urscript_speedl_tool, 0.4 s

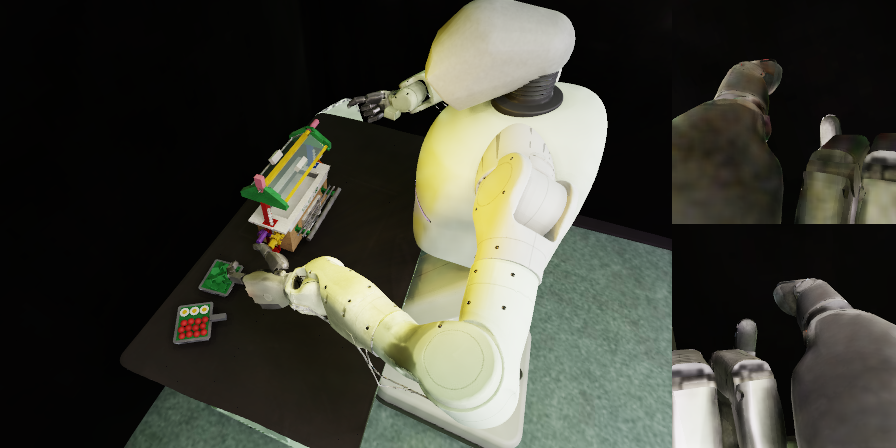R 53 680 1144, -98 5 -22, 11 -75 -65, 26, tips -32 -79 199, -27 -109 198, -15 -76 100, 4 -80 92, 22 -87 79. L -201 668 471, -44 23 87, -75 44 -49, 49, tips -38 77 198, -38 136 197, -12 79 98, 5 80 91, 24 86 80. Camera 863, 0 76 65, 100 0 0

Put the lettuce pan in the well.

speedl(in_tool([0.000, 0.000, 0.000, 0.00, 0.00, 0.00]), a=5) # right
rq_move(179) # right
set_thumb([0.000, 0.000, 0.000]) # right
set_index([0.000, 0.000, 0.000]) # right
set_middle([0.000, 0.000, 0.000]) # right
set_ring([0.000, 0.000, 0.000]) # right
set_little([0.000, 0.000, 0.000]) # right
speedl(in_tool([0.001, 0.046, -0.021, -0.15, -0.15, -0.46]), a=5) # left
rq_move(132) # left
set_thumb([0.001, 0.002, -0.001]) # left
set_index([0.001, -0.003, 0.000]) # left
set_middle([0.000, 0.000, 0.000]) # left
set_ring([0.000, 0.000, 0.000]) # left
set_little([0.000, 0.000, 0.000]) # left
